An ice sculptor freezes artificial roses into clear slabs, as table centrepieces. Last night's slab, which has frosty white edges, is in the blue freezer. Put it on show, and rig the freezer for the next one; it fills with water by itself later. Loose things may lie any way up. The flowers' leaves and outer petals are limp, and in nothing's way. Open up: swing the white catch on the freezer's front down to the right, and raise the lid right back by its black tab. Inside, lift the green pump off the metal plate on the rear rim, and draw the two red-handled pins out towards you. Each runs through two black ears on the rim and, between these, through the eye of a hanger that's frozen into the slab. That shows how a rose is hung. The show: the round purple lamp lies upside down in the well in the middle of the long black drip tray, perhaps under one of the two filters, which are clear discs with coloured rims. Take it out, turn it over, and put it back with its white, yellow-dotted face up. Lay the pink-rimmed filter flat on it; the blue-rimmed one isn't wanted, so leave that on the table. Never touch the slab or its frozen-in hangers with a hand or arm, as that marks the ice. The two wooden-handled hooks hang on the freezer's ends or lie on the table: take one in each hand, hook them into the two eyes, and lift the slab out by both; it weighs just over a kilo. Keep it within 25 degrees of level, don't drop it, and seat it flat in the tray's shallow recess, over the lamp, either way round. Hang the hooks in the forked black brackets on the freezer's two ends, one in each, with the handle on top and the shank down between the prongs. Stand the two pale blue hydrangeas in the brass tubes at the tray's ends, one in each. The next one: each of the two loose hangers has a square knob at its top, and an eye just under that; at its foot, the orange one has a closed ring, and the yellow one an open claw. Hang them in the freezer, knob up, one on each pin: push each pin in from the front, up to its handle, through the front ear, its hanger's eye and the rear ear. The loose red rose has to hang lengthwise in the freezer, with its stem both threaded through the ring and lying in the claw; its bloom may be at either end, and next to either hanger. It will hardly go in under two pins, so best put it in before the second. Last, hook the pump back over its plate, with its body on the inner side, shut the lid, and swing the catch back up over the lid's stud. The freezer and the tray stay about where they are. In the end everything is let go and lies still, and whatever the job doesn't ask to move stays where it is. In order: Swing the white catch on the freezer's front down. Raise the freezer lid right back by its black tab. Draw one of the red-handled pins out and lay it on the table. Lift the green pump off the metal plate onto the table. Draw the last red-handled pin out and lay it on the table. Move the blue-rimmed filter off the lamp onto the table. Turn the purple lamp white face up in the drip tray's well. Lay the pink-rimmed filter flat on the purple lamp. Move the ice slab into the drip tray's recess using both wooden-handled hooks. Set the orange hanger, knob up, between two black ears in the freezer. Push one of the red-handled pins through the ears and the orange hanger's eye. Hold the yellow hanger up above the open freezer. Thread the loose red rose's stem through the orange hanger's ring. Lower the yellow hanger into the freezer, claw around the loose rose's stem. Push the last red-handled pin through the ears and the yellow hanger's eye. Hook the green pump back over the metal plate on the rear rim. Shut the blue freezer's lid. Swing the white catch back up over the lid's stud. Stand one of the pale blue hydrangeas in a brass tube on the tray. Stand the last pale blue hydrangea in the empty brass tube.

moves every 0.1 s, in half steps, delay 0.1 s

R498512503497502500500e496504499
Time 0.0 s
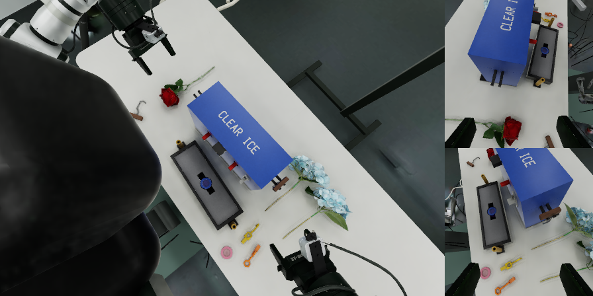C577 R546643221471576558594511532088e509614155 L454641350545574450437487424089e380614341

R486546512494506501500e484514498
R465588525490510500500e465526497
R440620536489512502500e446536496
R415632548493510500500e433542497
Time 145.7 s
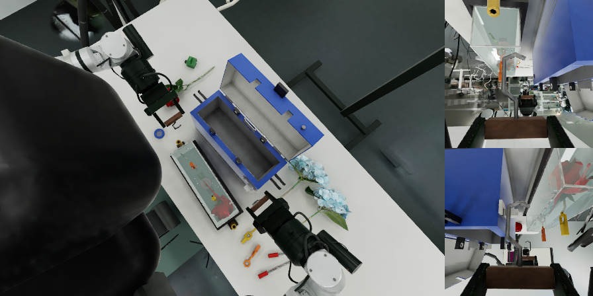C577 R529663246449561561423500436064e511624168 L461661312553554434578501563064e372624323

R518506506 L500506527500498500490
R523506506 L501506533
R515504506 L501504523
R515504506500498500490 L503504524500498500490
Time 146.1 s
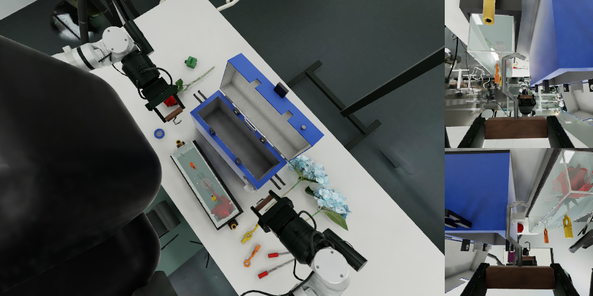C577 R532664247449561561423500436064e514623170 L461662317553554435577501564064e373624325

R518506506e522488511 L500506527
R521508508e522488513 L501506533500496500490
R517506504 L501504523
R517504507503498500490 L501504523
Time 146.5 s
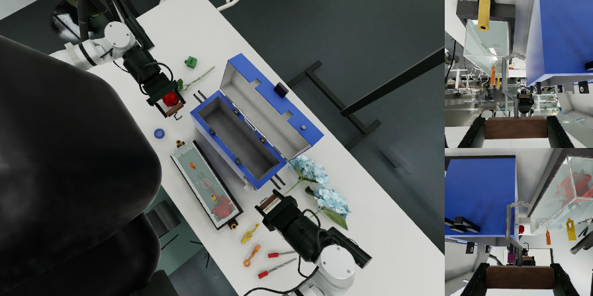C577 R535666247448561560424500435064e517622172 L461663322554554435576501565064e375624327

R519506508 L503506527
R519506511 L505508531
R513504509 L504506522
R514506508 L504506522500498500490
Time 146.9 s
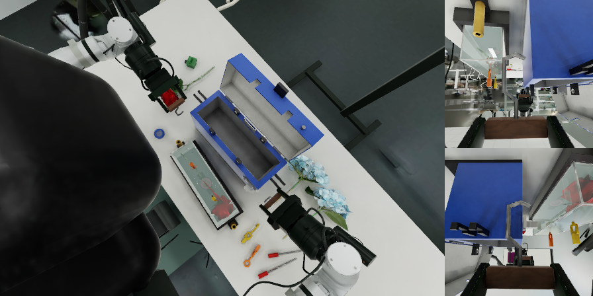C577 R540667248448561560425501434064e519622175 L462664327555554436576501565064e377624329

R517508510 L504508525
R519508511e520488517 L506510529
R513504509e517488510 L505508521
R517504504 L506508519
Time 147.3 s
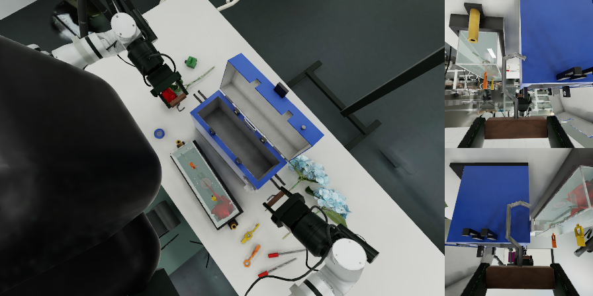C577 R542669249448560560425501434064e522621178 L463665331555554436576500565064e380624331

R520506507 L508510523
R522508511 L510510527
R513506509 L506508519
R513504509 L506508519
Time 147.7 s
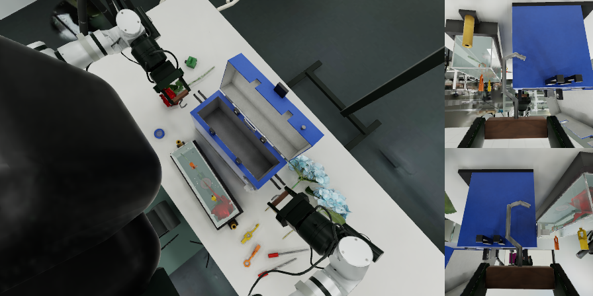C577 R547670250448561560424501434064e524619182 L465667336555554436576500566064e384624334

R516506509 L508510523
R519508511 L512512525
R515504510 L507510517
R514504512 L506510519
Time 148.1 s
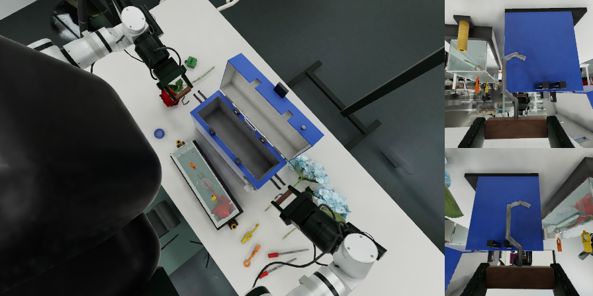C577 R550672251448561560425501434064e526619185 L466669340555554436576500565064e387624336

R516506512 L508512523
R516508512e519484528 L510512527
R512504511 L508508520
R510504510 L508510520
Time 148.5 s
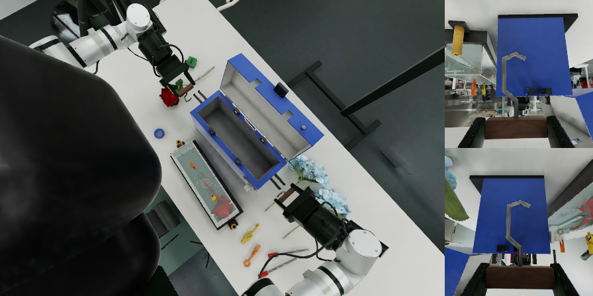C577 R552673252448560560425500434064e529617190 L468671344555554436576501565064e392624338

R506504516 L509512521
R501506520 L512514525
R500504514 L507510517
R497504518 L514510508
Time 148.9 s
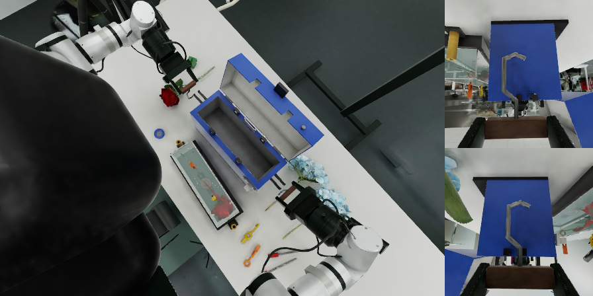C577 R554674254448561560425500434064e530616193 L470673348555554436576500566064e397624340

R494504523 L522512501
R494502518 L517508500
R491500516 L515506493
R486502520 L519508487
